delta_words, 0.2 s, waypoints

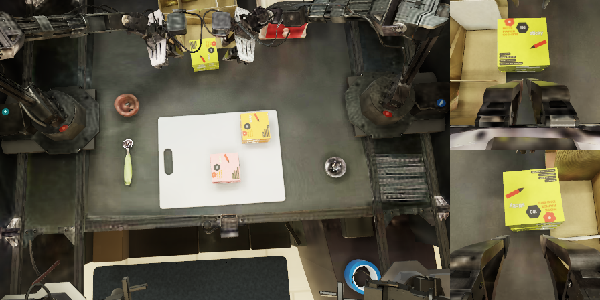R 2 928 486, -55 83 -2, -6 -1 100, 39. L -130 926 482, 56 82 7, 10 1 -99, 4. Camera 1002, 0 98 20, 100 0 0

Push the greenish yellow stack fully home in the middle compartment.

R right 8 down 4 near 41 tipnear 1 cw 5 tipright 4 open 1 L left 14 up 4 near 54 tipnear 1 ccw 1 close 1
